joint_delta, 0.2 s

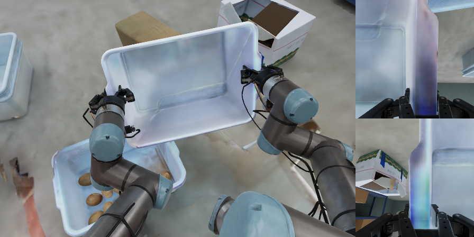R joints 37 -104 138 -183 -61 -21, 495 -529 525, 85 -31 -43, 31 95 -8, 43. L joints 38 -75 110 -184 -57 -21, 635 -53 514, 87 -23 -43, 23 97 -4, 44. Camera 105 -24 1092, 48 -25 -84, -46 -89 0

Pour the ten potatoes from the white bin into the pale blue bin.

R415483392793491381461 L462516352797457415461
